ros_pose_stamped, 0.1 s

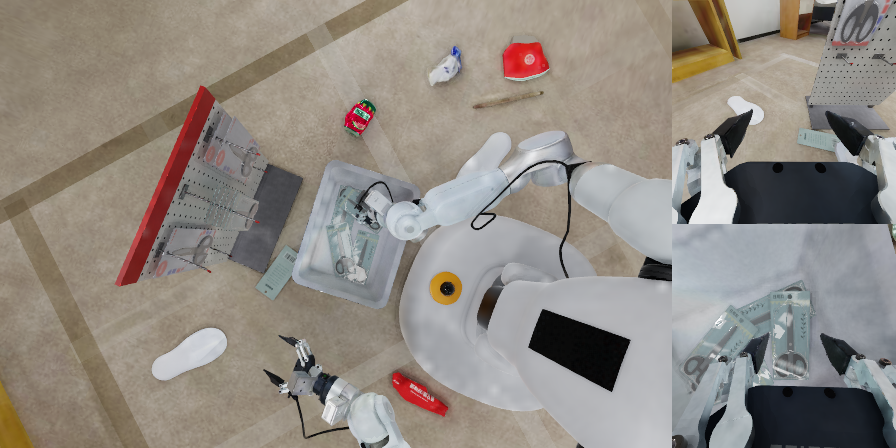R 414 -152 83, 34 -10 -93, -28 -96 1, 68. L 505 324 309, 90 0 -43, 0 -100 0, 95. Camera 465 -18 1184, 1 -4 -100, -93 -37 0
right_pose: {position: {x: 0.4137, y: -0.1520, z: 0.0830}, orientation: {x: 0.974, y: -0.138, z: 0.179, w: 0.028}}
right_gripper: {position: 0.0679}
left_pose: {position: {x: 0.5045, y: 0.3236, z: 0.3090}, orientation: {x: -0.844, y: 0.001, z: -0.536, w: 0.001}}
left_gripper: {position: 0.0948}

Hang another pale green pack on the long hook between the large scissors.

right_pose: {position: {x: 0.4136, y: -0.1496, z: 0.0472}, orientation: {x: 0.973, y: -0.132, z: 0.186, w: 0.039}}
right_gripper: {position: 0.0352}
left_pose: {position: {x: 0.5046, y: 0.3235, z: 0.3092}, orientation: {x: -0.844, y: 0.001, z: -0.536, w: 0.001}}
left_gripper: {position: 0.0951}
